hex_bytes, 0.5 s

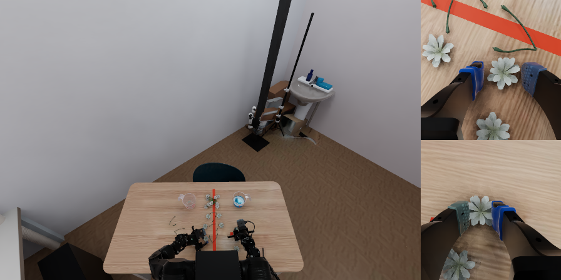R 159 1238 389, -13 77 63, 98 0 20, 24. L -50 1238 335, 68 67 28, 38 1 -93, 41. Camera 1249, -1 72 69, 100 2 0

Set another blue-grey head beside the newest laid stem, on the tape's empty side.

89374972D893803765DEB8AE7E374E8707F9756905
